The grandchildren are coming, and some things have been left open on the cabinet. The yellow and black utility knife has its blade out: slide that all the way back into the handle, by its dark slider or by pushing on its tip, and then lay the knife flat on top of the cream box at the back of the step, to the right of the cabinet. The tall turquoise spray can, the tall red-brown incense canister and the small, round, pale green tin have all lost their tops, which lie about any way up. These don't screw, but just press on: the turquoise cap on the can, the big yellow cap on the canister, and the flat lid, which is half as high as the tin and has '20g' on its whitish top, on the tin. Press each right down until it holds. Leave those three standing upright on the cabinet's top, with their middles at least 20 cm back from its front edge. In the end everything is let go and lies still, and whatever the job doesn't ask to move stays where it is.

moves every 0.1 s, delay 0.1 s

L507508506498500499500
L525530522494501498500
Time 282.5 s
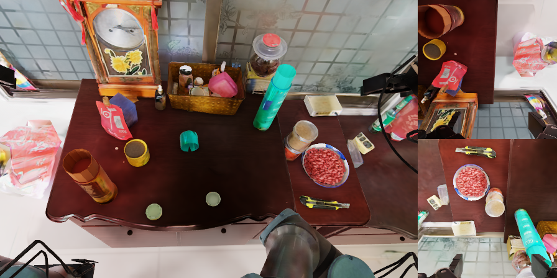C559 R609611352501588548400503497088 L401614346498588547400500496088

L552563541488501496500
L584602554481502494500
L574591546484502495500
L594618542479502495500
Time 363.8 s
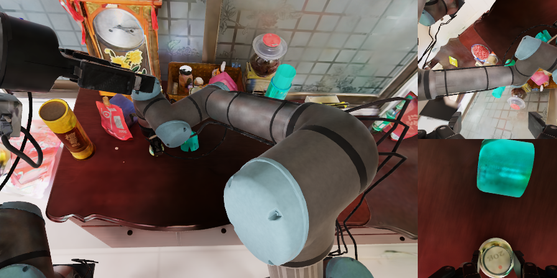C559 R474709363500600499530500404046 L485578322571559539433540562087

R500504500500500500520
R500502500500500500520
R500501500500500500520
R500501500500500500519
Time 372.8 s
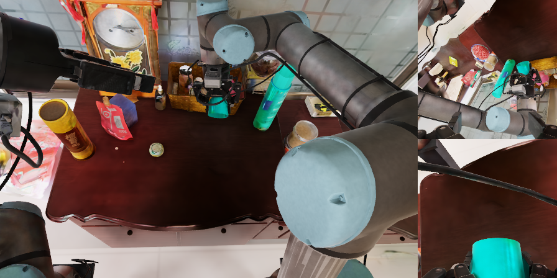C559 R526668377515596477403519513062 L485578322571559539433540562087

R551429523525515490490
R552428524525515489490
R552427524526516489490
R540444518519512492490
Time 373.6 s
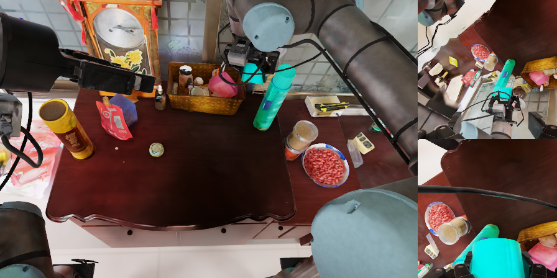C559 R548638386530595507413524542062 L485578322571559539433540562087

R526463513513508495490
R518475509508505496490
R510486505505503498490
R505493503
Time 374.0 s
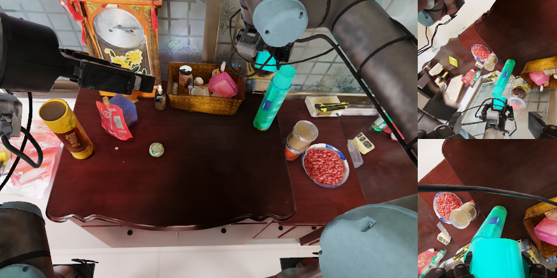C559 R554628388536592516417523551062 L485578322571559539433540562087

R503496502
R502498501
hold
hold
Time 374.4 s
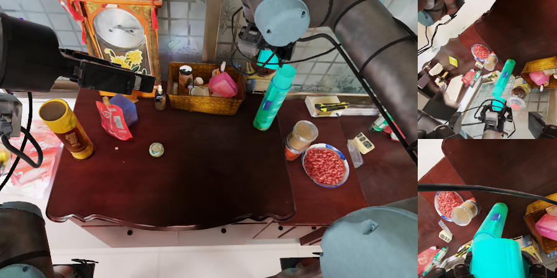C559 R555627389536592517418523552062 L485578322571559539433540562087

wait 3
R501502503501501499490
R507507509506504496490
R516512517513508492490
R525518523521513488490
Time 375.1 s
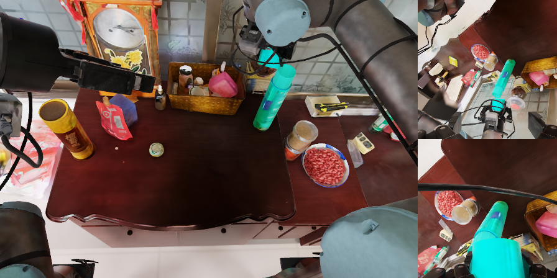C559 R556627390538591518419523554062 L485578322571559539433540562087

R532520526529518485490
R537519524535521483490
R539516518539523484490
R538511510539522485490
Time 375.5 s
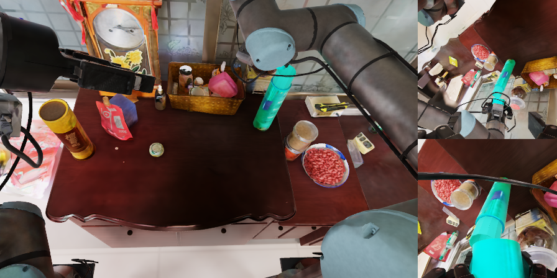C559 R564631396551580531429519568062 L485578322571559539433540562087

R534507503535519487490
R526504498528515491490
R517503497519510494490
R509502497511506497490
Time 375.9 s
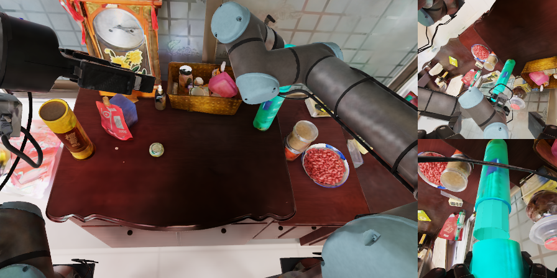C559 R572632397566562542443505582062 L485578322571559539433540562087

R504502498505503498490
R501502498
R500502499
R500503499
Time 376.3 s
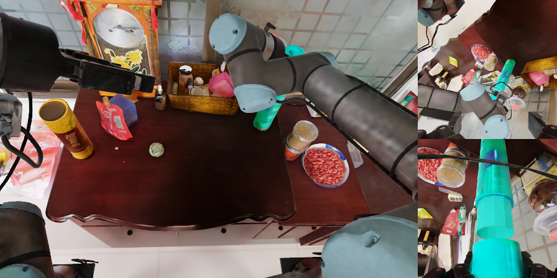C559 R574632397569558544447500585062 L485578322571559539433540562087

R500503499
R500502500
hold
hold
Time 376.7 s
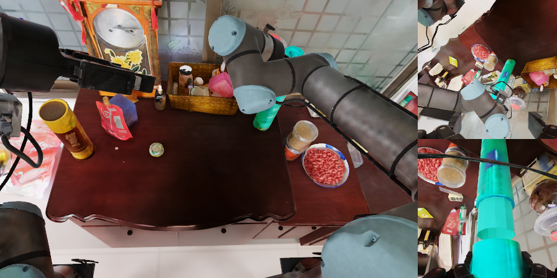C559 R574633397569557543447500585062 L485578322571559539433540562087

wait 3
R500501500
R500502500
R500504500
R501506500
R501509500
R501511500
R501511500
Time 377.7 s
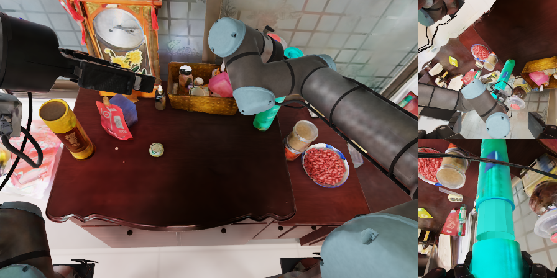C559 R574634397569558543447500585062 L485578322571559539433540562087

R501510500
R501510500
R500510500
R500512500
